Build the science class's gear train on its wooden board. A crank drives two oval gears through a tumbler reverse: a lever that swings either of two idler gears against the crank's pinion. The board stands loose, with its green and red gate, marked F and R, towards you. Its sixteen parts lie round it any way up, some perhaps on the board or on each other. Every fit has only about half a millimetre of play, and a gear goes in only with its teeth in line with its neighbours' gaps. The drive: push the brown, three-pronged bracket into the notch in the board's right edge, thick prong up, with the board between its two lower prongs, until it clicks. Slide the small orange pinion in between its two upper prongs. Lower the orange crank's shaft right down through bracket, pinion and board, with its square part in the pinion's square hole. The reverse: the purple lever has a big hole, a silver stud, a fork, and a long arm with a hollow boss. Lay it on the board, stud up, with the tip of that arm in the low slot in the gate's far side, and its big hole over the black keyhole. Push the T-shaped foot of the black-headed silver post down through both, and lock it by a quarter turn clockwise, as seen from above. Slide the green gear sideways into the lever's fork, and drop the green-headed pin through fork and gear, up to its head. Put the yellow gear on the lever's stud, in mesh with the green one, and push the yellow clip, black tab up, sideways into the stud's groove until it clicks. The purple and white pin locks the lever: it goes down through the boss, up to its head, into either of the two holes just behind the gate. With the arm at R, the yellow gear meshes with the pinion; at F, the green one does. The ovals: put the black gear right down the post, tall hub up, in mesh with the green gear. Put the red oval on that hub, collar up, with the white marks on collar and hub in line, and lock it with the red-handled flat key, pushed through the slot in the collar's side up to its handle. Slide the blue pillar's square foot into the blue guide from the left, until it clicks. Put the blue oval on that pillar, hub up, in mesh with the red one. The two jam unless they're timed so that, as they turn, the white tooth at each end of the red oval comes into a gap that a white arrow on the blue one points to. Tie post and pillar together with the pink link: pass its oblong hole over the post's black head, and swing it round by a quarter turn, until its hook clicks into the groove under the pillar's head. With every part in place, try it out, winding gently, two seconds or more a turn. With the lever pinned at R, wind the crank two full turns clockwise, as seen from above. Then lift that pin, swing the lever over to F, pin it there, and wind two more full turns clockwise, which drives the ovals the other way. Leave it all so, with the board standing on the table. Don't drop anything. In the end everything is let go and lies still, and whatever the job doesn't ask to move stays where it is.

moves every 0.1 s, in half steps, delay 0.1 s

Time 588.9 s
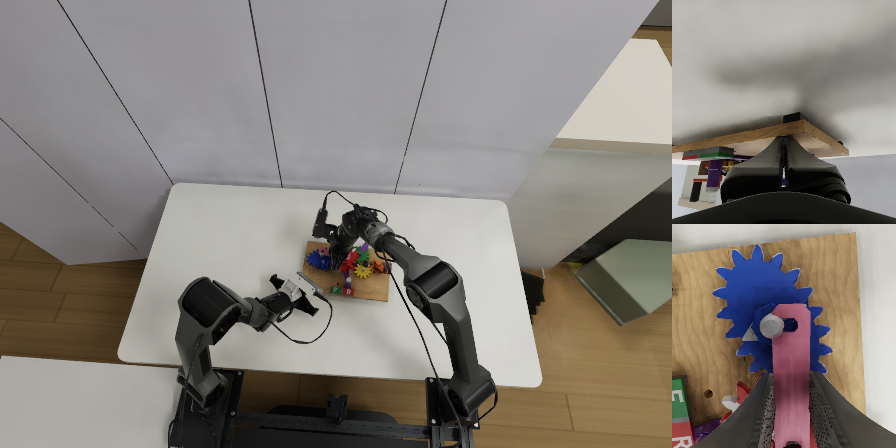C561 R499755367476597507520498598019 L481769348546566559422499562000

L463570445472502522500
L463572445472502524500
R498502498500504498490 L463572445472502522500
R498502498500508500490 L463570445472502522500
R498504500500510498490 L463570445472502522500
R498504500498512498490 L463568445472502522500
R498504500498512498490 L463570445472502522500
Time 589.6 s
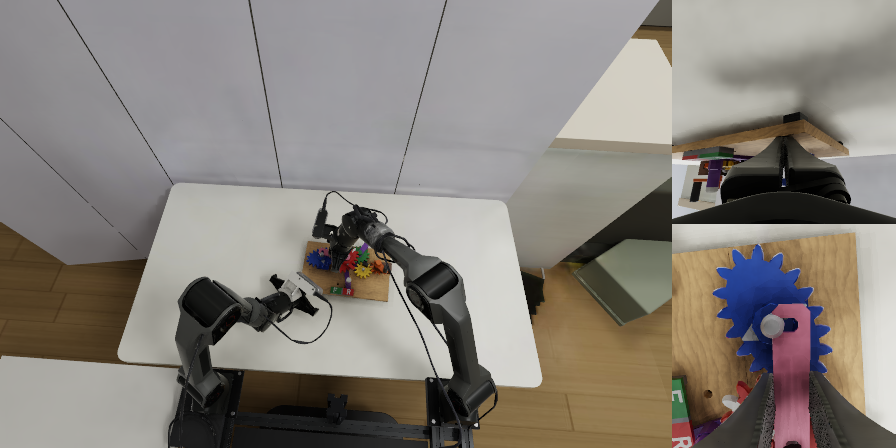C561 R499755367476597508521497598019 L481769348546566559422499562000

R500502500496510497490 L463570445472502522500
R498502500496508499490 L463570445472502522500
R498502498496506499490 L463570445472502522500
R498502498496504499490 L463570445472502522500
R500502498498502500490 L463570445472502522500
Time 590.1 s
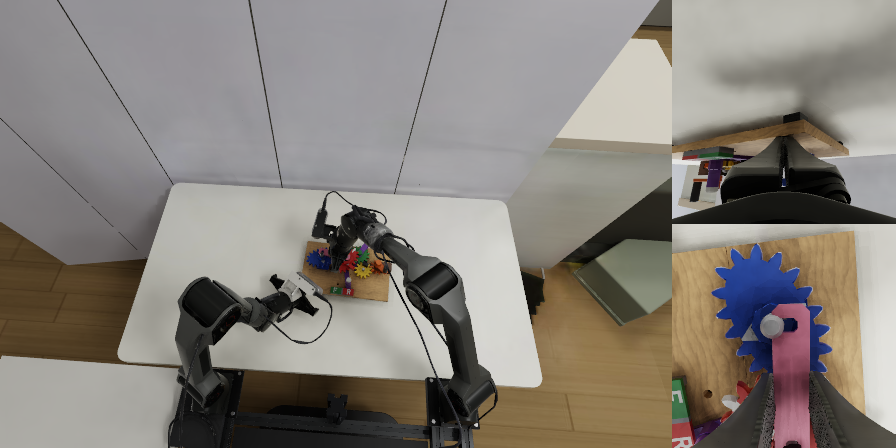C561 R499755366477597508521497598019 L481769348546566559422499562000

R500502498498498500490 L463570445472502522500
R499500496500496502490 L463570445472502522500
R499500496500494502490 L463568445472502522500
R499502496500494502490 L463568445472502522500
R499502496500494502490 L463570445472502522500
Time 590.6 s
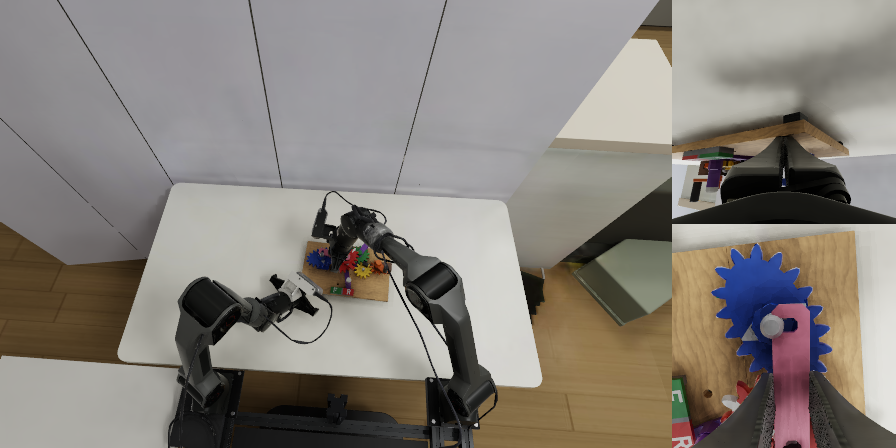C561 R499755367477597508521497598019 L481769348546566559422499562000

R499502496 L463572445472502522500
R499502496 L463572445472502522500
R499502496 L463570445472502522500
L463568445472502522500
L463568445472502522500
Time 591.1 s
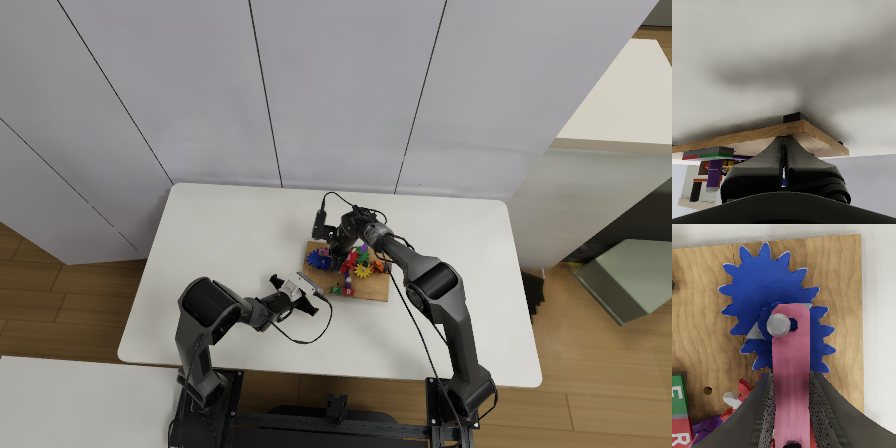C561 R499755366477597507517497599019 L481769348546566559422499562000

L463570445472502522500
L463570445472502522500
L463570445472502522500
L463570445472502522500
R498500498498498502490 L463570445472502522500
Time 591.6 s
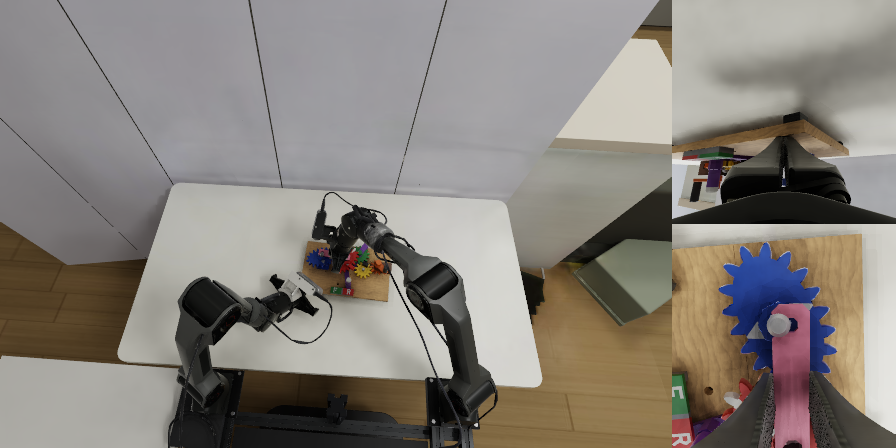C561 R499755366476597507517497598019 L481769348546566559422499562000

R497498495498492502490 L463570445472502522500
R497498495498486502490 L463570445472502522500
R499498496500486502490 L463570445472502522500
R498498498500488502490 L463570445472502522500
R498498500500490500490 L463570445472502522500
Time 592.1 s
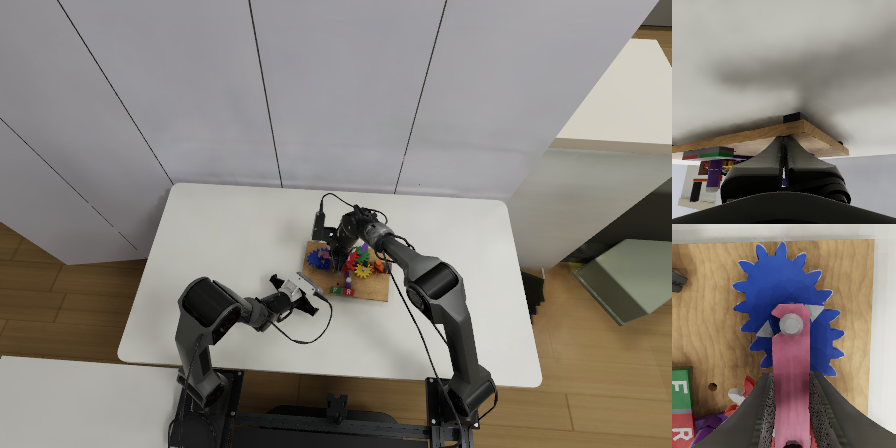C561 R499755365475597505511498599019 L481769348546566559422499562000

R500498500498494500490 L463570445472502522500
L463570445472502522500
L463568445472502522500
L463568445472502522500
L463570445472502522500
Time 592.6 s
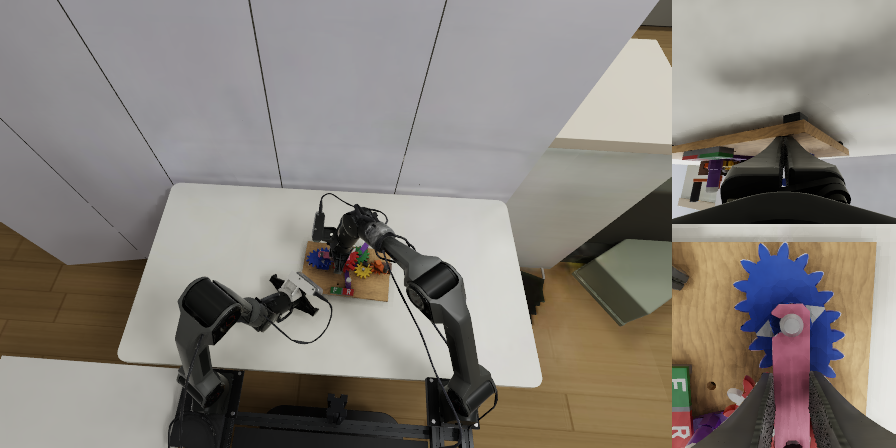C561 R499755365475597505509498600019 L481769348546566559422499562000

L463572445472502522500
L463572445472502522500
L463570445472502522500
L463568445472502522500
L463568445472502522500
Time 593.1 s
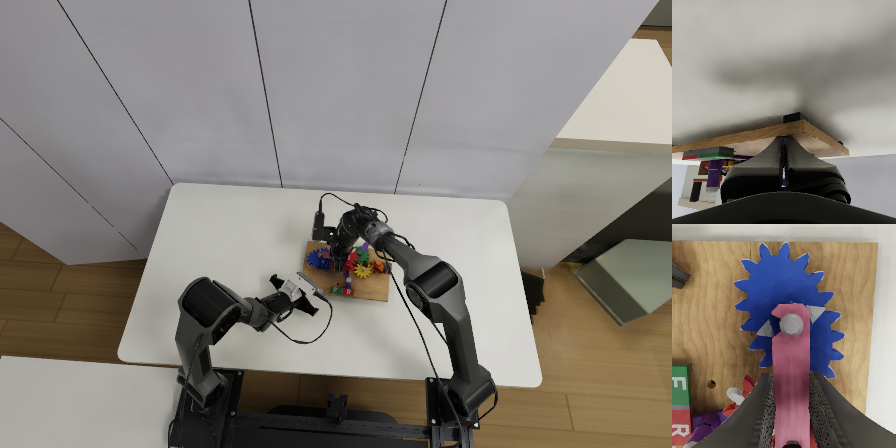C561 R499755365475597504508498600019 L481769348546566559422499562000

R498500500 L463570445472502522500
R498500502 L463570445472502522500
R498500502500500500514 L463570445472502522500
R498500502500500500512 L463570445472502522500
R498500502502500500509 L463570445472502522500
R494498509 L463570445472502522500
R494496513506502503500 L463570445472502522500
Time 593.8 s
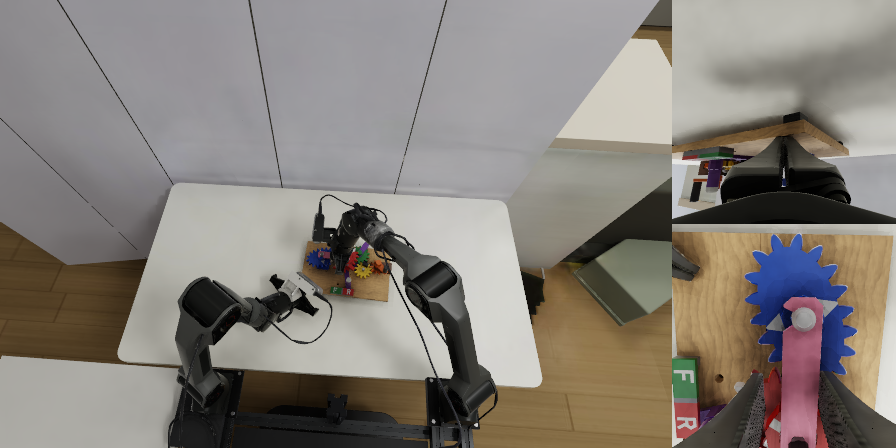C561 R499756364477597501507501600030 L481769348546566559422499562000

R494496511506502503500 L463570445472502522500
R494496509 L463570445472502522500
R494498509 L463568445472502522500
R497498508 L463568445472502522500
R499498504 L463570445472502522500
L463572445472502522500
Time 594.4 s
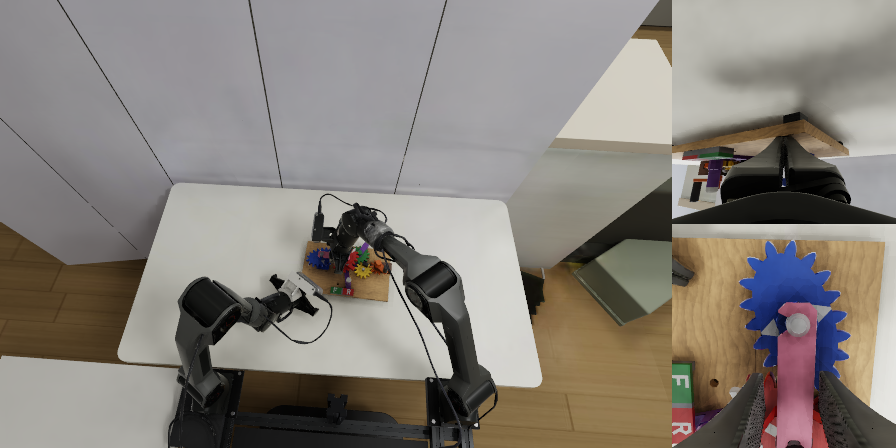C561 R499756365476597503507499600030 L481769348546566559422499562000

L463570445472502522500
L463568445472502522500
L463570445472502522500
L463570445472502522500
R502490500 L474546461479502515500
R502480500 L485522479488500508500
R504472501 L493506493495500503500
R504472501 L495504493
R517456497498506500500 L495500493495500503500
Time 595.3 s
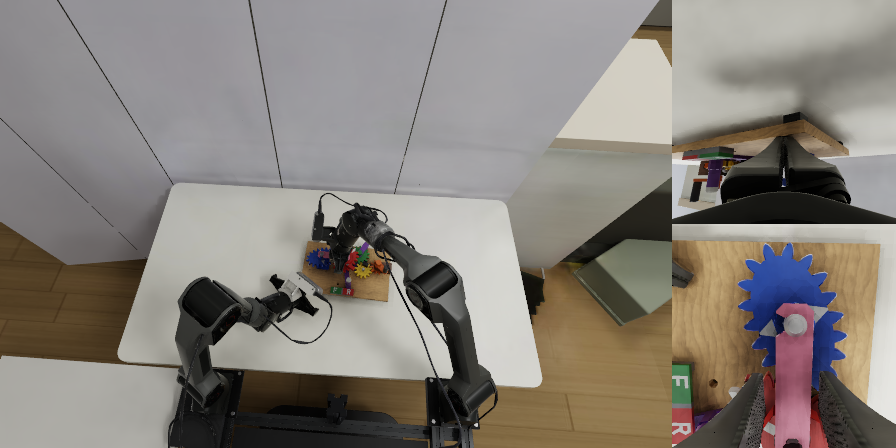C561 R498755365475597503507499600030 L481769348546567559422499562000

R527440495496512497500 L497492495498500502500
R548450490495526495500 L499488496
R565468489495536493500 L501486496
R575488487493544491500 L502476498
R579496489493546491500 L502470500
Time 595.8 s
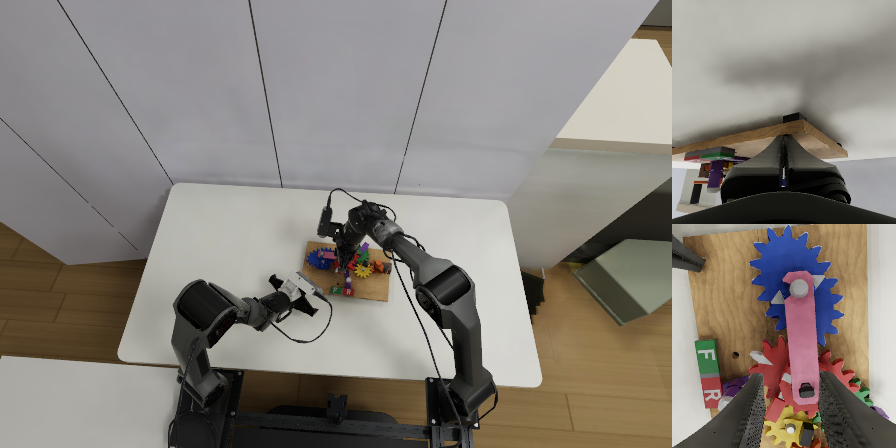C561 R505746362478597503521501598030 L480768347544569558422499562000

R572494492497546493500 L529462509502506498500
R568492493499544496500 L558458518505510497500
R551492497501534496500 L561462521505510497500
R555494497501536496500 L552478515505510497500
R562494494501540496500 L543494511503508496500
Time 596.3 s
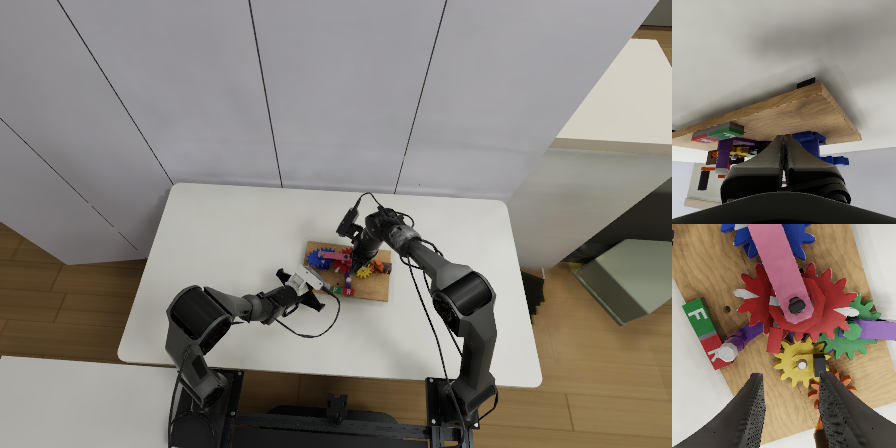C561 R517746358484599506548502588030 L486763350547568557424499565000

R570494492501546496500 L529508507503506496500
R574494493503548496500 L520514501
R574500493502548498500 L514512500
R573506490502548498500 L514508500
R549520496502534498500 L512506500
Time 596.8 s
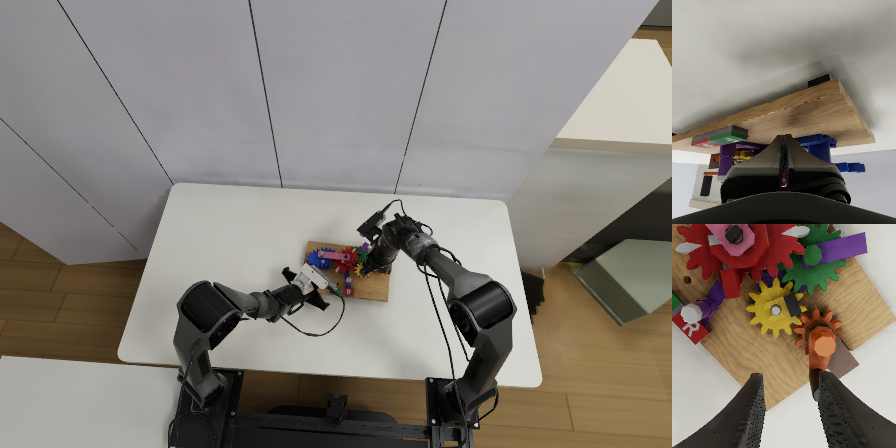C561 R530746355490599510572501569030 L489766351548568556425498566000

R528530503504520499500 L510506500
R513522506504508499500 L510510500
R509512508 L510514500
R509504508 L505520495498502500500
R507504505 L500522488495502503500
